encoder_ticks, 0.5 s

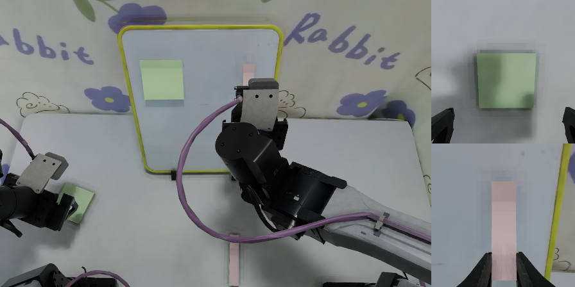R joints 55 86 55 3 50 23, 334 -48 248, 95 4 -31, 4 -100 0, 18. L joints 21 62 34 -51 10 39, 184 352 85, 24 -9 -97, -32 -95 1, 89. Camera 53 7 728, 38 1 -92, 2 -100 0
2679,3028,2672,2080,2611,2304,18,2291,2753,2438,1464,2156,2497,89

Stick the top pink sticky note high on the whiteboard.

2663,3041,2679,2091,2589,2300,16,2292,2753,2438,1464,2156,2497,90
